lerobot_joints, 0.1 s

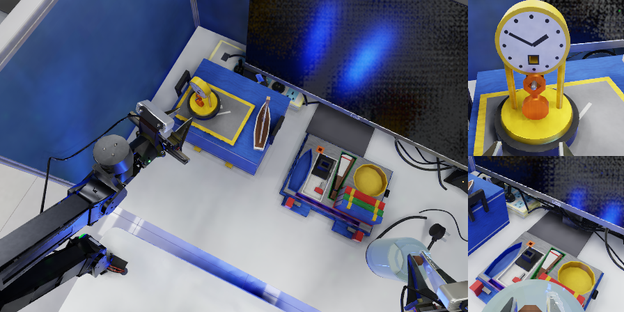R joints -21 50 59 -41 -51 -28, 277 -271 300, 77 51 -37, 55 -83 0, 15. L joints -8 65 27 28 6 3, 376 234 188, 95 -24 -21, -25 -97 0, 33. Camera 176 10 828, 25 12 -96, 42 -91 0
{"right_j1.pos": -21.4, "right_j2.pos": 49.8, "right_j3.pos": 58.8, "right_j4.pos": -41.4, "right_j5.pos": -50.9, "right_j6.pos": -28.3, "right_grip.pos": 17, "left_j1.pos": -7.5, "left_j2.pos": 64.6, "left_j3.pos": 27.0, "left_j4.pos": 27.8, "left_j5.pos": 6.3, "left_j6.pos": 2.7, "left_grip.pos": 38}

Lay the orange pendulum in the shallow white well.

{"right_j1.pos": -21.4, "right_j2.pos": 49.8, "right_j3.pos": 58.8, "right_j4.pos": -41.4, "right_j5.pos": -50.9, "right_j6.pos": -28.3, "right_grip.pos": 0, "left_j1.pos": -7.5, "left_j2.pos": 64.6, "left_j3.pos": 26.9, "left_j4.pos": 28.0, "left_j5.pos": 6.9, "left_j6.pos": 2.9, "left_grip.pos": 39}
